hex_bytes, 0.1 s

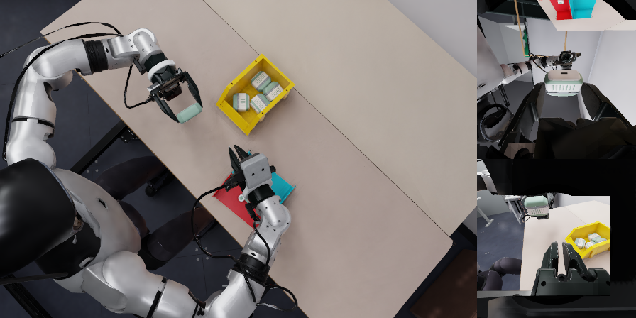R -12 678 131, -47 28 84, 88 12 45, 8. L -108 646 209, 56 7 -83, 83 3 56, 53. Camera 838, -1 99 17, 100 1 0

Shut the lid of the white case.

800800800800800800EAF800800800800800800D9B
